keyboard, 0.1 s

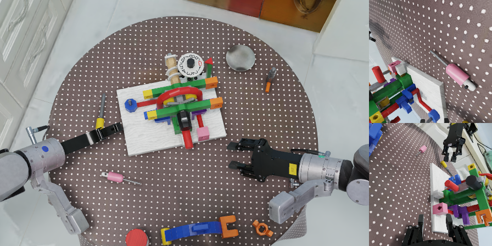R 106 1008 269, -89 38 27, -12 -75 65, 38. L -155 1016 326, 65 58 50, -67 74 0, 34. Camera 1075, 0 95 32, 100 0 0

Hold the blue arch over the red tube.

R> s21 k8 e1 l2 L> a6 e1 j8 x1
